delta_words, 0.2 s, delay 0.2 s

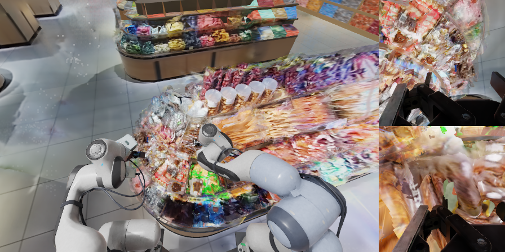R 100 887 595, 3 92 38, -100 4 -3, 68. L -293 771 450, 3 89 45, -100 3 1, 88. Camera 1214, 0 76 65, 100 0 0

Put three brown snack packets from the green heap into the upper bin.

R tipaway 0 open 10
